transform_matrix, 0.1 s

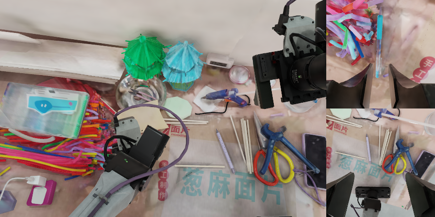R 283 -271 304, 46 2 -89, 1 -100 -2, 87. L 249 74 60, 47 15 -87, 11 -99 -11, 26. Camera 86 17 798, 40 -8 -91, -20 -98 0
right matrix: 0.890 0.013 0.456 0.283 0.004 -1.000 0.020 -0.271 0.456 -0.016 -0.890 0.304; gripper: 0.087
left matrix: 0.878 0.109 0.466 0.249 0.045 -0.988 0.146 0.074 0.476 -0.107 -0.873 0.060; gripper: 0.026

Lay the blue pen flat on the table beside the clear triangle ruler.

left matrix: 0.866 0.138 0.480 0.246 0.044 -0.979 0.201 0.082 0.498 -0.153 -0.854 0.064; gripper: 0.025
